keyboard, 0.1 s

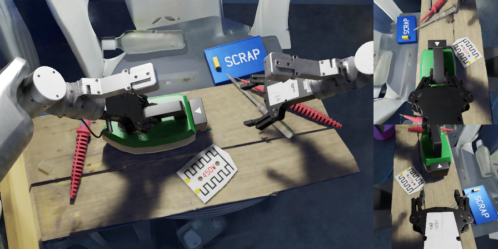R 125 959 374, -80 60 -4, -6 -1 100, 69. L -67 951 351, 67 73 15, 22 -1 -98, 22. Camera 1119, 0 95 33, 100 0 0

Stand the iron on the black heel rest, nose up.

R> d10 r5 e1 j1 L> r4 w1 i1 e2 j2 x22
